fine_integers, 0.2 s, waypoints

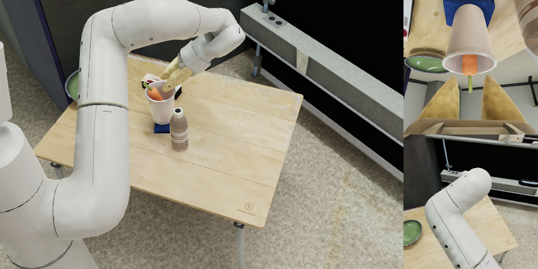R 604 133 181, -52 50 -70, -70 -71 1, 48. Camera -142 -576 1099, 53 40 -75, 60 -80 0
60429,13253,18116,-24540,10122,10435,4755

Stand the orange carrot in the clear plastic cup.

62131,11981,21790,-26025,10667,7849,4774
